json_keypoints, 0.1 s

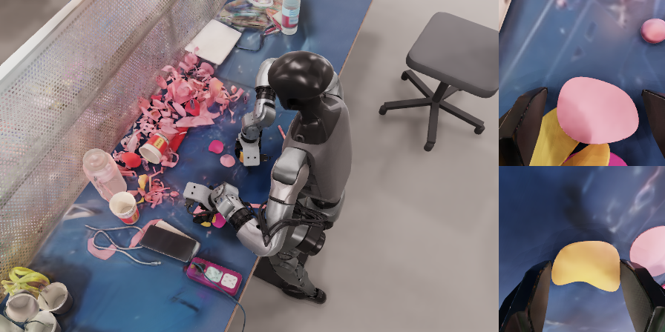R 202 -13 19, 9 5 -100, 85 52 10, 48. L 242 223 12, 55 11 -83, 21 -98 1, 70. Camera -163 660 1158, 25 -48 -84, -89 -46 -1
{"right": {"points": [191.1, -18.3, 138.4, 172.9, -30.5, 15.6, 230.4, 4.9, 22.3]}, "left": {"points": [175.5, 210.2, 111.1, 250.9, 179.4, 12.3, 232.3, 267.0, 11.4]}}

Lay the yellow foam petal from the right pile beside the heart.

{"right": {"points": [190.8, -18.5, 138.4, 177.3, -27.8, 16.2, 225.4, 1.8, 21.8]}, "left": {"points": [175.4, 210.1, 111.1, 251.0, 179.2, 12.3, 232.3, 267.0, 11.4]}}
